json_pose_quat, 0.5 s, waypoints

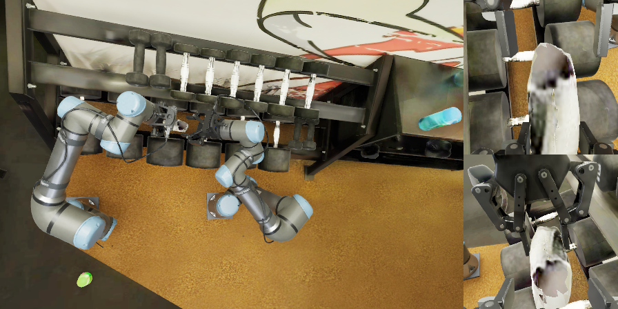R 322 -118 673, 23 77 -60, 96 -28 1, 72. L 341 -45 650, 8 -39 -92, -96 21 -17, 47. Camera 8 -8 1757, 18 -26 -95, -4 -97 26
{"right": {"position": [0.322, -0.118, 0.673], "rotation": [0.267, -0.713, -0.539, -0.361], "gripper": 0.072}, "left": {"position": [0.341, -0.045, 0.650], "rotation": [0.090, 0.604, -0.771, 0.181], "gripper": 0.047}}

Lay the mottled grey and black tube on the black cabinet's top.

{"right": {"position": [0.331, -0.088, 0.650], "rotation": [0.267, -0.713, -0.539, -0.360]}, "left": {"gripper": 0.007}}
